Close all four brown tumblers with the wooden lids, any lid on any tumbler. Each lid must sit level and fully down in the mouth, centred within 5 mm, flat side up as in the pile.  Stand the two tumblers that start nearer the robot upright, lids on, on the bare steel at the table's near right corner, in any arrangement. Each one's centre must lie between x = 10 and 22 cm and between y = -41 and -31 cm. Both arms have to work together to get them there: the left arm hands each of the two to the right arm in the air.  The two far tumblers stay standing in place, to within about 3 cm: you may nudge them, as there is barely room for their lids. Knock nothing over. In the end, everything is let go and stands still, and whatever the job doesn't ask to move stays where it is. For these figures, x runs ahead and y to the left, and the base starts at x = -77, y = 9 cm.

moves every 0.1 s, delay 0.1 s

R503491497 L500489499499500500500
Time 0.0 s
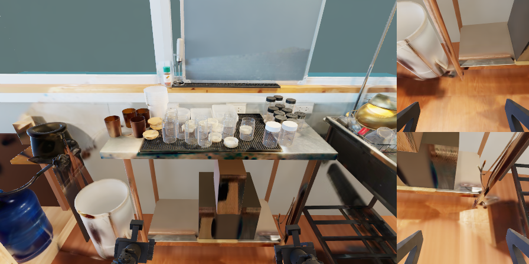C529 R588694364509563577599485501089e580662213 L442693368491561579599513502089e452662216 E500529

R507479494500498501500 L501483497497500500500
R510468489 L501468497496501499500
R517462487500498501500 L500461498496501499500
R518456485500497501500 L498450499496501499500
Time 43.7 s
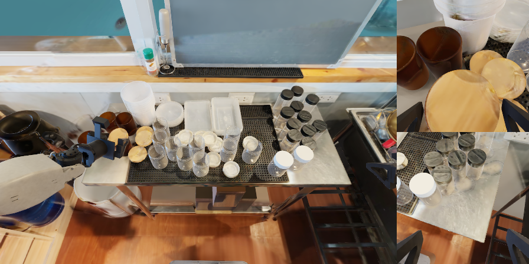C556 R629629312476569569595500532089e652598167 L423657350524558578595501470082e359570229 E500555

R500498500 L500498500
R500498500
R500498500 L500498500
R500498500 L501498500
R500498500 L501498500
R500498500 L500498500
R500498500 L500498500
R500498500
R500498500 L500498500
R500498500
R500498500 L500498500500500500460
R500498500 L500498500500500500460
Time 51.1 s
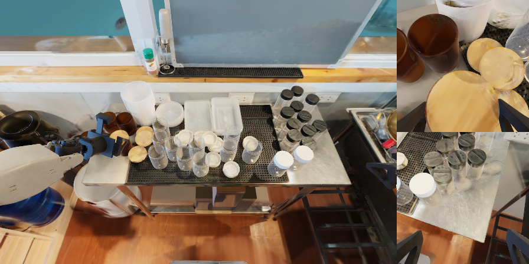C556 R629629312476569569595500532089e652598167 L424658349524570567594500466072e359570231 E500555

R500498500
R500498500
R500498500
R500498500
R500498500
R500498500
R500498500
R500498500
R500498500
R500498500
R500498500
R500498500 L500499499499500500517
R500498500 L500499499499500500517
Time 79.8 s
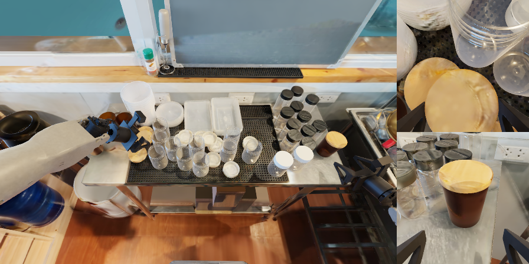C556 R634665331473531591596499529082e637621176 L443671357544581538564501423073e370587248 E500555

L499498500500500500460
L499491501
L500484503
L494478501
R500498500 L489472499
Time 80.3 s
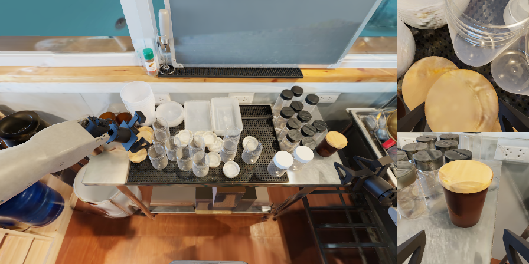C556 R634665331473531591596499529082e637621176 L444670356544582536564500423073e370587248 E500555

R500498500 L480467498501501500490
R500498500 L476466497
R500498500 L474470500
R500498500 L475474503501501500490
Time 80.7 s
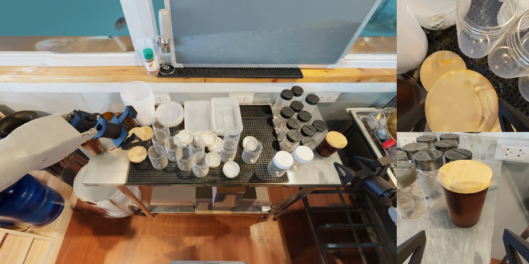C556 R634665331473531591596499529082e637621176 L437661354545582536563499422073e366581244 E500555

L476478505501502500490
L476479507
L473479510502501501490
R500498500 L472480510501502501490
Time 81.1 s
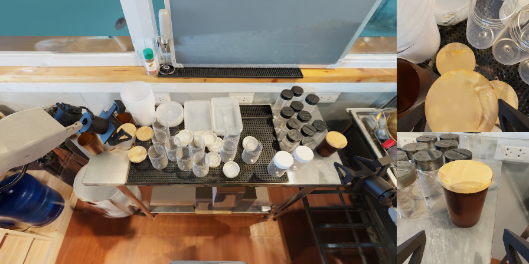C556 R634665331473531591596499529082e637621176 L430654355546582534560499420073e364576241 E500555

R500498500 L473481511501502500490
R500498500 L473482512502502500490
R500498500 L473483512
R500498500 L472485512501501500490
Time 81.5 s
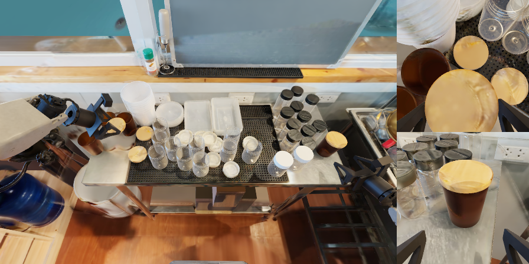C556 R634665331473531591596499529082e637621176 L420650358547582533558500418073e363574241 E500555

L472489513501502500490
R500498500 L474493513
R500498500 L483495510e502503503
R500498500 L491499508e503506504
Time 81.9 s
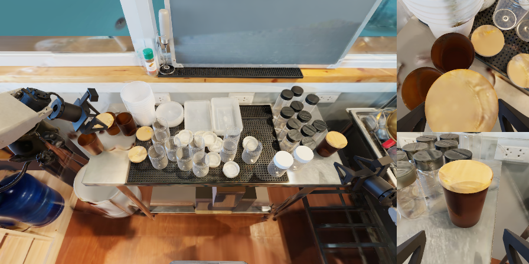C556 R634665331473531591596499529082e637621176 L407647363546582534557501418073e363573242 E500555

L495506505500501499490
R500498500 L496512500
R500498500 L495508501
R500498500 L498503503
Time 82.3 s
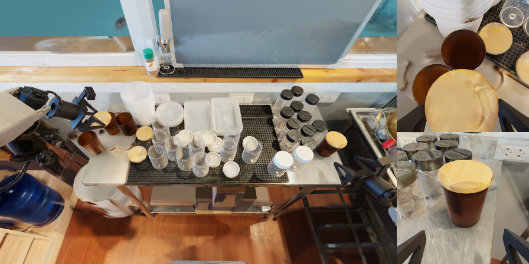C556 R634665331473531591596499529082e637621176 L406649364548582533556501417073e364575243 E500555

R500498500 L500502504
L502504504
R500498500 L502504504
R500498500 L501505503
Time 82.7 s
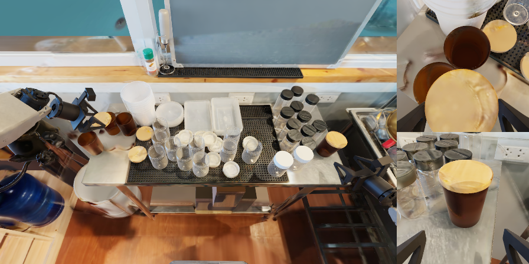C556 R634665331473531591596499529082e637621176 L406651365548581533556501417073e364576244 E500555

L501503502
R500498500
L501498500
R500498500 L500498500
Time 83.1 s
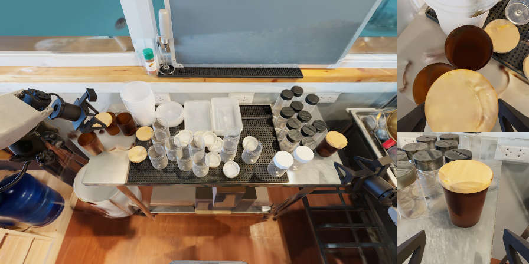C556 R634665331473531591596499529082e637621176 L406652366548581533556501417073e365577245 E500555

L501498500
L501498500
L501498500
R500498500 L500498500
L500498500
R500498500 L500498500
L500498500
R500498500 L500498500
R500498500 L500498500
R500498500 L499499508499501500490
R500498500 L498500515
R500498500 L499501520
L501498522500500500490
L501500516
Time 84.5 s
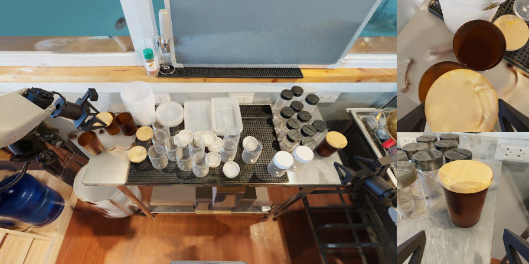C556 R634665331473531591596499529082e637621176 L404655370548582531555499417073e367580249 E500555

R500498500 L501502512
R500498500 L500505506
R500498500 L499506502
R500498500 L500506501
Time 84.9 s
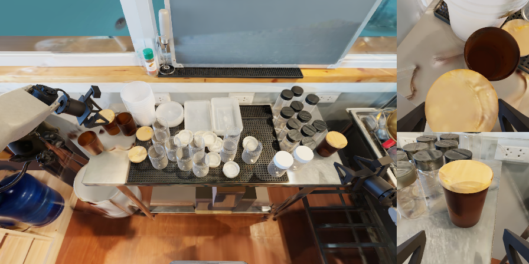C556 R634665331473531591596499529083e637621176 L405657374548582531555500417073e370582253 E500555

R500498500 L500506501
R500498500 L499504500
R500498500 L497502500
R500498500 L494500500
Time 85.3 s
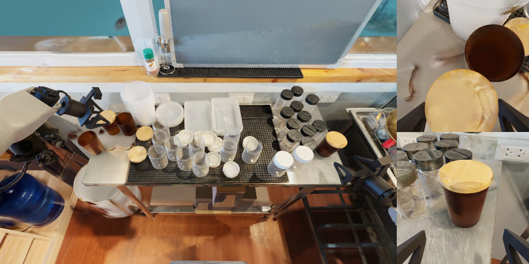C556 R634665331473531591596499529083e637621176 L405658374548582531555500416073e370582253 E500555

R500498500 L494501500
R500498500 L492501500
L491501500
R500498500 L492501500
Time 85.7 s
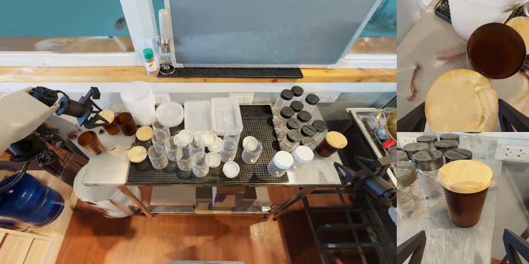C556 R634665331473531591596499529083e637621176 L403658374549581532554500416073e371582253 E500555

R500498500 L494501500
L496501500
R500498500 L496500500
R500498500 L497500500
R500498500 L497500500
R500498500 L497500499
R500498500 L498500499
R500498500
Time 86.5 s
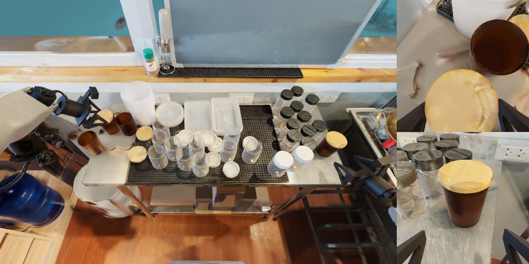C556 R634665331473531591596499529083e637621176 L402658375549581532555500416073e371582253 E500555

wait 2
R500498500
R500498500
hold
L500499500500500500515
R500498500 L500500500500500500515
R500498500 L500499499500500500514
L504493501
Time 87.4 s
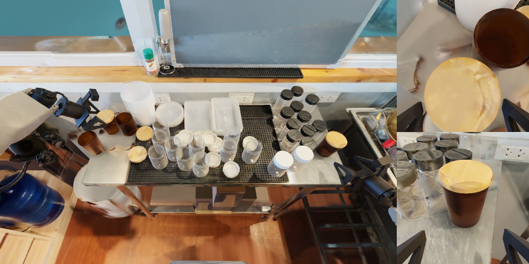C556 R634665331473531591596499529083e637621176 L400661374546583531555501417085e371583253 E500555

R500498500 L504491503
R500498500 L503492503
L502495501
R500498500 L501487502
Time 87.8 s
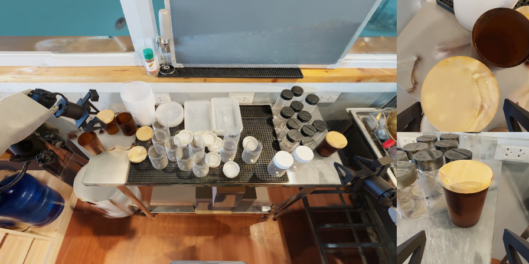C556 R634665331473531591596499529083e637621176 L401661374547582531555500417086e370583253 E500555

L499478503
L501473501
L501471499502497499500
R500498500 L508477493502493498500
